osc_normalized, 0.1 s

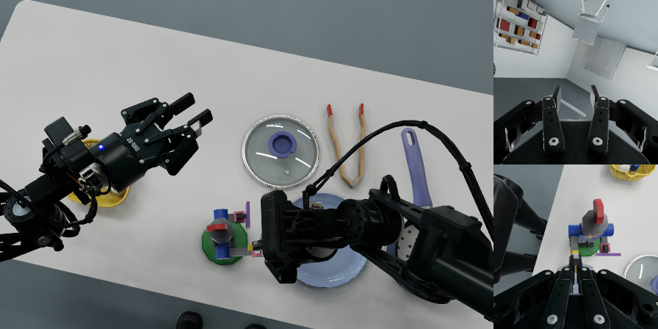R 295 -34 202, -9 47 -88, 98 22 1, 5. L 457 97 349, 76 -65 -9, 59 73 -34, 45. Camera 205 -28 992, 27 5 -96, 19 -98 0

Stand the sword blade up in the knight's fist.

[0.002, -0.004, 0.008, 0.003, 0.003, -0.007, 1.00, -0.002, 0.001, -0.004, -0.002, 0.003, 0.003, -0.06]
